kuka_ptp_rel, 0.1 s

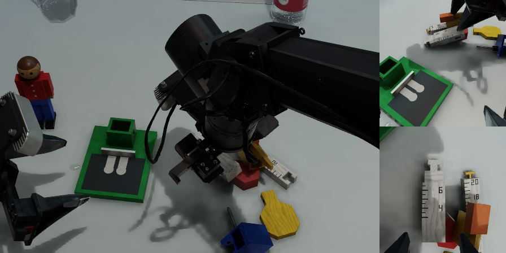R joints 40 117 92 -46 12 -7, 382 -44 71, 34 3 -94, 66 -72 21, 44. L joints -5 85 28 19 47 32, 318 148 96, 46 -78 -42, -86 -50 0, 88. Camera -31 -29 623, 63 5 -77, 7 -100 0

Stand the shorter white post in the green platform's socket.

R: PTP_REL {A1 -0.04, A2 0.21, A3 -0.03, A4 0.19, A5 -0.03, A6 -0.05}
R: GRIP(44.2)
